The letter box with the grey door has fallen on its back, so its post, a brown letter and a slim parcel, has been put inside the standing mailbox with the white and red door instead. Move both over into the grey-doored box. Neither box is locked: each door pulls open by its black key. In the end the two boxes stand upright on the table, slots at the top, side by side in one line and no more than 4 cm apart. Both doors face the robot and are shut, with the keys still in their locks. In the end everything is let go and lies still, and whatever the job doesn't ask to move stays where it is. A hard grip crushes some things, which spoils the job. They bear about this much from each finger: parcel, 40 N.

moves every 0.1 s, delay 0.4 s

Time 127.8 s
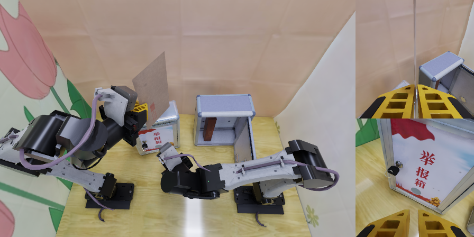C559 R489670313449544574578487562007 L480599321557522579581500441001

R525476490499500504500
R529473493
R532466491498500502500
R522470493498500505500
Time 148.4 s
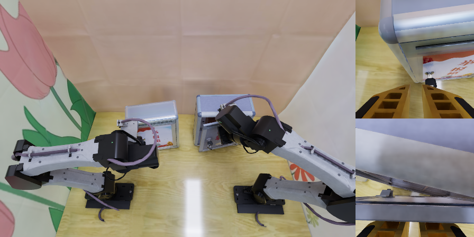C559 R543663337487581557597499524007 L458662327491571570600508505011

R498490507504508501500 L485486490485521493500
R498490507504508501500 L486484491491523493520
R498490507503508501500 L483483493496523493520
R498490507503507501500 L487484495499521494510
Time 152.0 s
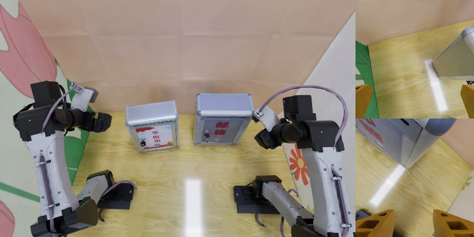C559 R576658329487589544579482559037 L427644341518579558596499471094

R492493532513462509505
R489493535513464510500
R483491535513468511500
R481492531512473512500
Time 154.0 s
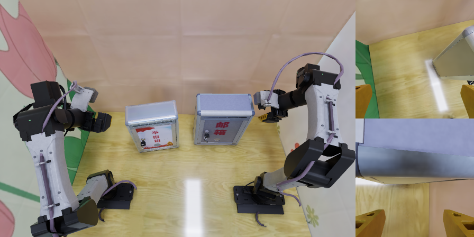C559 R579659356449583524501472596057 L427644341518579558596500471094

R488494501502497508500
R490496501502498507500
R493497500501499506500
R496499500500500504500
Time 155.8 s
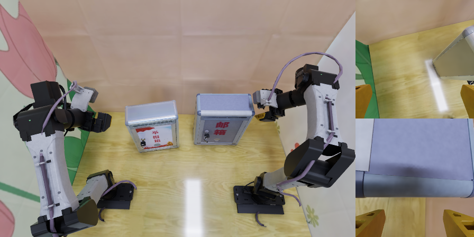C559 R575657356441577525500469595057 L427644341518579558596500471094

R487498499499499499500
R486497499500498499500
R482496499500496500500
R481496499500495501500
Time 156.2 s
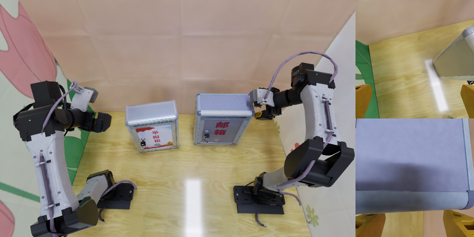C559 R572658358441577526500468595057 L427644341518579558596500471094

R481496499501495501500
R481495500501495501500
R480495500501495501500
R480496500500494501500
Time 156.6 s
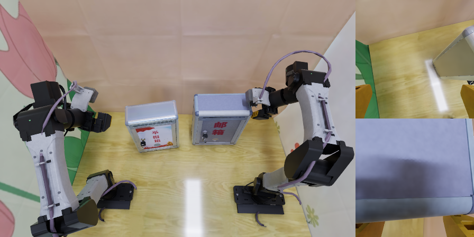C559 R569658359442578524498470595057 L427644341518579558596500471094

R480495501500494502500
R481495502501495502500
R481493503502495502500
R483492503502495502500
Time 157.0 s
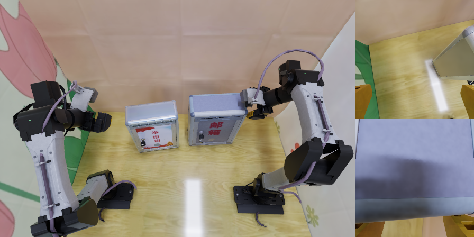C559 R565659359442578521494470595057 L427644341518579558596500471094

R485492502501496502500
R489492503502497502500
R491491502502498502500
R492490502503498502500
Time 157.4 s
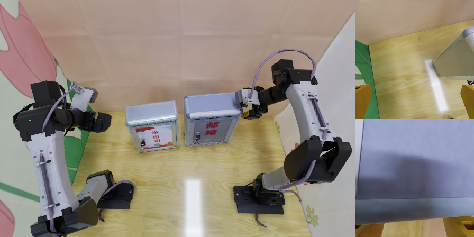C559 R561659359441579518490470595057 L427644341518579558596500471094

R493490502503498502500
R497489503502500502500
R501488503502502502500
R511485502501508503500
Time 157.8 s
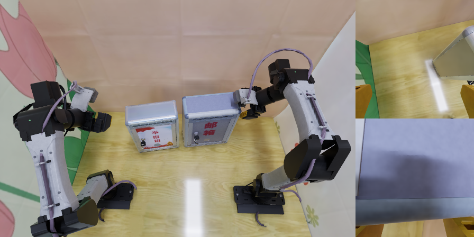C559 R559660359441579516489471595057 L427644341518579558596500471094

R521484501499514504500
R532479498499520504500
R537475495499523504500
R526476494501517502500
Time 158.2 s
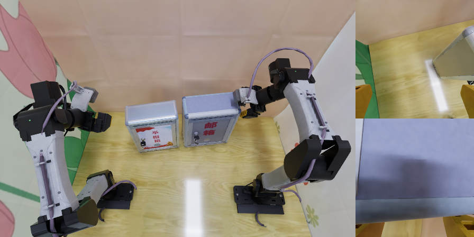C559 R559659360440578517489471595057 L427644341518579558596500471094

R523477494502516502500
R523480493501516502500
R524481493501516502500
R520482494501514502500
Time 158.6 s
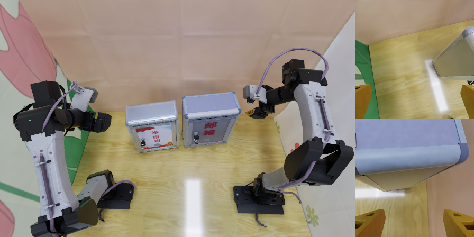C559 R568656359442577525508475597057 L427644341518579558596500471094

R517483494502512502500
R515484495502510501500
R512484494502509501500
R509486495502507500500
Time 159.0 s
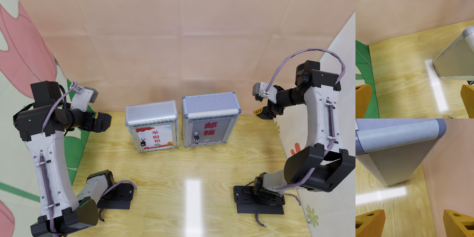C559 R574653358444577531522477595057 L427644341518579558596500471094

R509486495503506500500
R509486495503507500500
R510486495503507500500
R510486495502507500500
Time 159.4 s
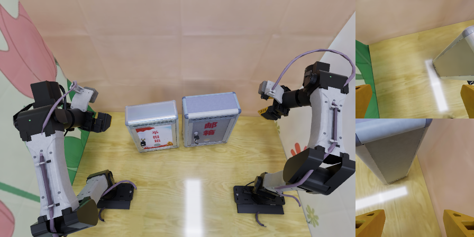C559 R579652357446576536532479592057 L427644341518579558596500471094

R507487496502505500500
R505488497503504500500
R503490497503503500500
R503490497503503499500
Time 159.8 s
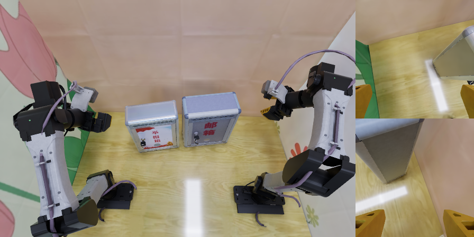C559 R581651356448576539537479591057 L427644341518579558596500471094

R503490497503502499500
R503490497503502499500
R503492497
R501495498
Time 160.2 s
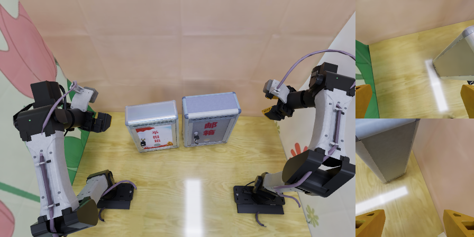C559 R582650356448576539539480590057 L427644341518579558596500471094

R500498499
hold
hold
hold
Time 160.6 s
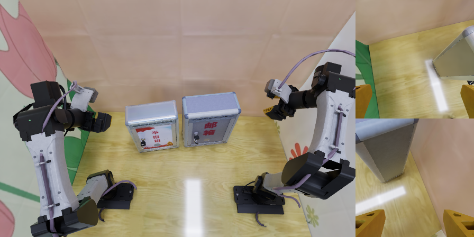C559 R582648355450575542540477589057 L427644341518579558596500471094

hold
hold
hold
hold
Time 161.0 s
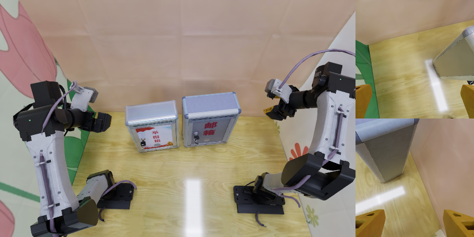C559 R582648355450575542540477589057 L427644341518579558596500471094

hold
hold
hold
hold
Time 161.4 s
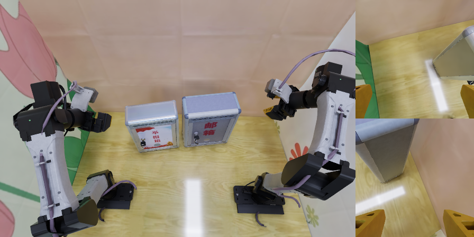C559 R582648355450575542540477589057 L427644341518579558596500471094

hold
hold
hold
hold
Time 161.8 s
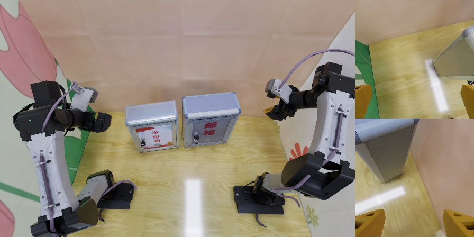C559 R582648355450575542540477589057 L427644341518579558596500471094

done
